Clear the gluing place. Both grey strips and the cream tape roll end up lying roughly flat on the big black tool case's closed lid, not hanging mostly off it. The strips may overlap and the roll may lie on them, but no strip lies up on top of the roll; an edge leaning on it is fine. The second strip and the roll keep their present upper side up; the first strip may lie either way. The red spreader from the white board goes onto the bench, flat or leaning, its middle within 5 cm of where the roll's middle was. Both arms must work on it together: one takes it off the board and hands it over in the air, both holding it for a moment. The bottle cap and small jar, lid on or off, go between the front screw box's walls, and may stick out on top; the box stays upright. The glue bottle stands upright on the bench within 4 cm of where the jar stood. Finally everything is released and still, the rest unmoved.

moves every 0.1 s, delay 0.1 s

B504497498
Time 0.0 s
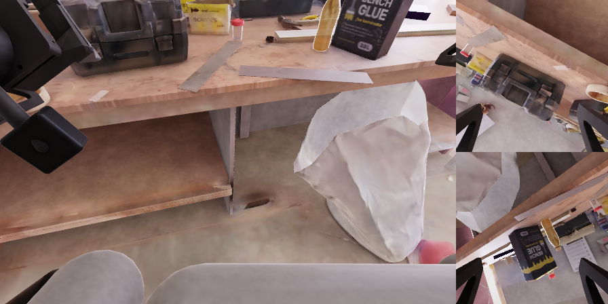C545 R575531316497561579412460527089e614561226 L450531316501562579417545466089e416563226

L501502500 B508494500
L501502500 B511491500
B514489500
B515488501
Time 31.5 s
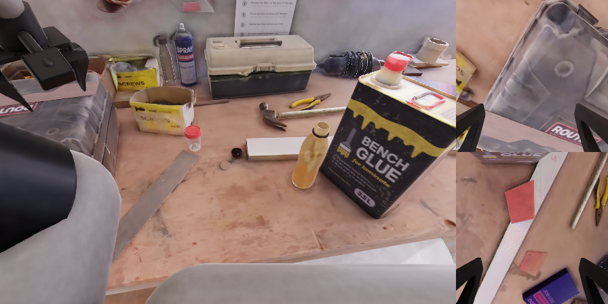C545 R614532347480598509452482586089e594486266 L429556331490599509429499430085e441478248

L520503494499511503500
L523506491498515506500
L531511488496520506500
L528512490496519504500
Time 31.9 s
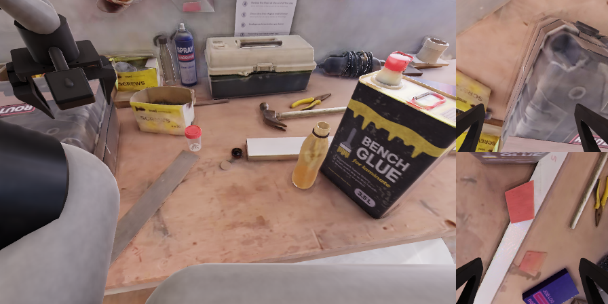C545 R616530355481598509452482586089e596484274 L441557336485599509416492446085e442475254

L527516490495519504500
L525520489494519503500
L522524489492519502500
L520525490492519502500
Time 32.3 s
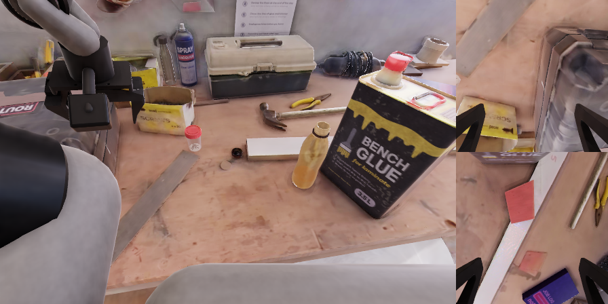C545 R616530355481598509452482586089e596484274 L451562332481598507406484471085e440477256

L517528490492519501500
L515530489491519500500e482522523
L512532491490518499500e481526526
L509533491489517499500
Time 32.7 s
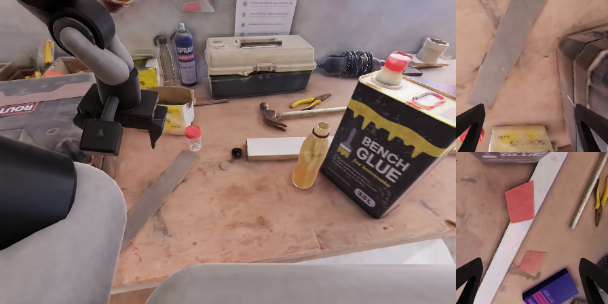C545 R616530355481598509452482586089e596484274 L459572329481598502402481500085e435484264

L505535492489516499500
L505535493489516497500
L503534494488514496500
L501530495489511496500e490534523
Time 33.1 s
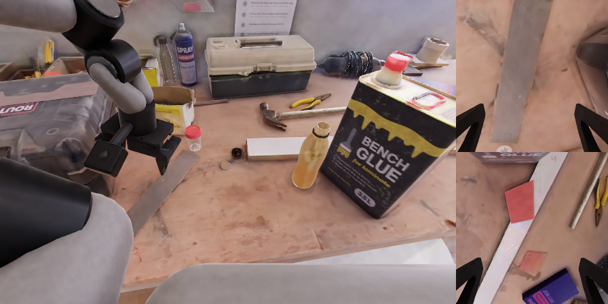C545 R616530355481598509452482586089e596484274 L462585326483598492405485526085e431494275

L500525496492509497500e491530517
L499516497495505498500
L499512498496503498500
L500511500496504498500
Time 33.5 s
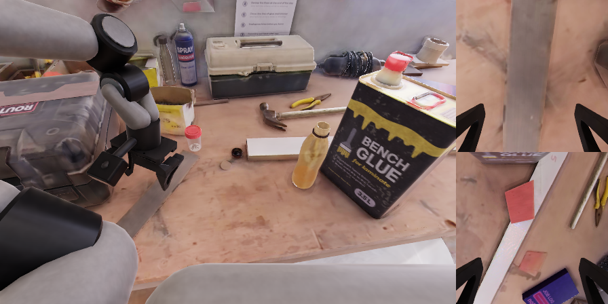C545 R616530355481598509452482586089e596484274 L462593324485598484408492537085e428504281

L500512499496504498500
L499511498496503498500
L500509499496503498500
L500508500497503499500
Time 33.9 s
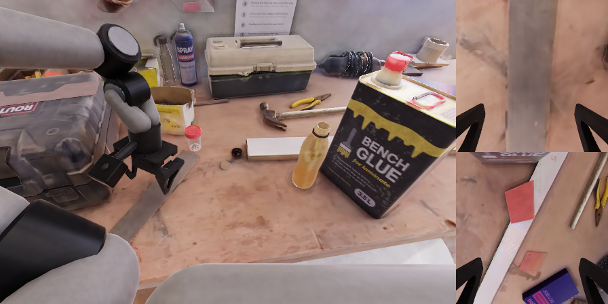C545 R616530355481598509452482586089e596484274 L462596325487597481409497542085e428509283

L499509498497503499500e503504507
L499507498497502499500
L500504499
L499503500
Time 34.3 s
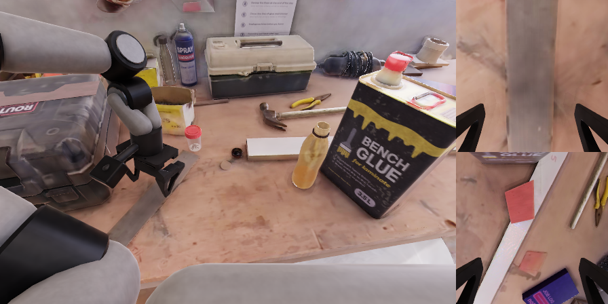C545 R616530355481598509452482586089e596484274 L462599324488597478411499545085e428511285

hold
hold
hold
hold
hold
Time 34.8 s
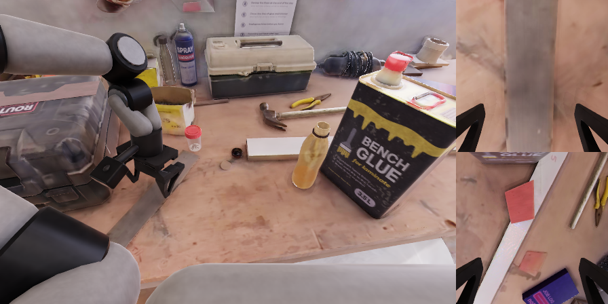C545 R616530355481598509452482586089e596484274 L462600324488597477411500545085e429511286

hold
hold
L499499488500501503500
L499500477499502506500
L499498483500501505500
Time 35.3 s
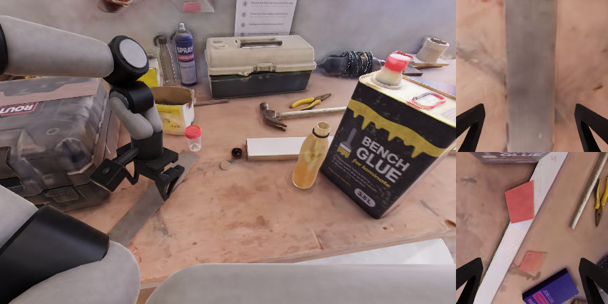C545 R616530355481598509452482586089e596484274 L462600321485596477412498547085e428510285

L496496490502500501500
L493497488
L494498485501500498500
L496497494
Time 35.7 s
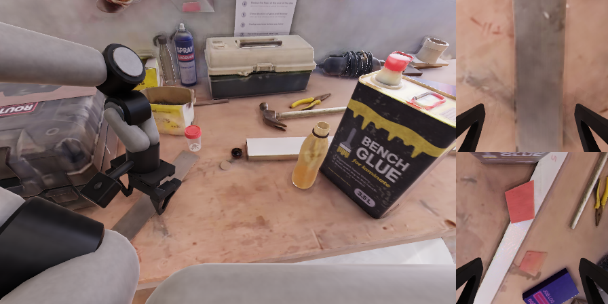C545 R614532347481598509452482586089e594486266 L459602306484596476412497547085e425510273

L495497497
L492497496501500500500
L493498494500500499500
L494497496501501498500
